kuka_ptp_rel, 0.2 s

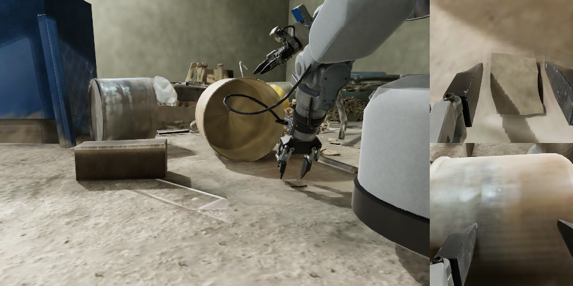R joints -37 60 -3 80 11 -23 -51, 549 -38 273, 31 73 -61, 92 -39 0, 71. L joints 84 -69 0 -95 -15 39 -8, 266 100 19, 40 -19 -90, -44 -90 0, 53. Camera -263 693 264, 81 -55 -21, -56 -83 0

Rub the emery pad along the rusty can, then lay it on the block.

R: GRIP(70.2)
L: PTP_REL {A1 -0.20, A2 -0.40, A3 0.08, A4 0.66, A5 0.06, A6 -0.31, A7 -0.35}
L: GRIP(32.6)
